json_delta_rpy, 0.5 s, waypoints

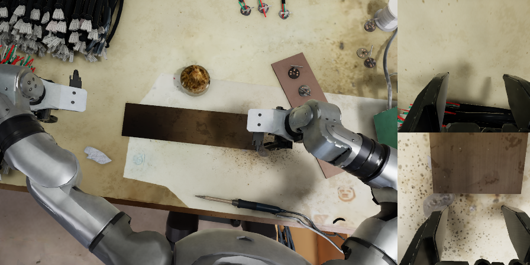R 265 -67 14, -2 25 -97, 100 3 -1, 53. L 255 421 47, 1 14 -99, -100 -5 -2, 53. Camera 132 68 610, 19 4 -98, 14 -99 -1

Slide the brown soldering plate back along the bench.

{"right": {"position": {"x": -0.2, "y": -0.4, "z": 0.4}, "rotation": {"roll": -0.1, "pitch": -0.2, "yaw": 0.0}, "grip": 0.64}, "left": {"position": {"x": -4.4, "y": 3.1, "z": -1.2}, "rotation": {"roll": 0.5, "pitch": 0.8, "yaw": 0.4}, "grip": 0.63}}
